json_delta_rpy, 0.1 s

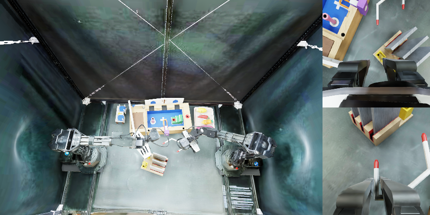R 59 -135 84, -33 50 -80, 86 52 -3, 7. L 36 96 214, 14 -26 -96, -86 -51 1, 24. Camera -198 29 1249, 43 -2 -90, 2 -100 3

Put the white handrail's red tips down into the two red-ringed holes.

{"right": {"position": {"x": 0.3, "y": -0.3, "z": 10.7}, "rotation": {"roll": -0.4, "pitch": -0.3, "yaw": 0.3}, "grip": 0.00}, "left": {"position": {"x": 0.4, "y": 0.1, "z": 0.3}}}
